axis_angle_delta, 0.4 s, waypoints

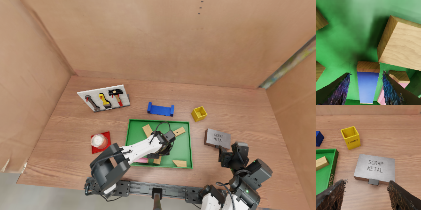R 222 -329 197, 81 -3 -58, -3 -100 1, 57. L 206 61 36, 1 23 -97, -100 -8 -3, 47. Camera 62 10 881, 48 3 -87, 8 -100 1

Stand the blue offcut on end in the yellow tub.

right position: 0.3 0.2 1.1; rotation: 0.15 -0.83 0.54 1.4; gripper: 5.9
left position: -0.4 0.8 -1.8; rotation: 0.72 0.69 -0.08 2.9; gripper: 4.6
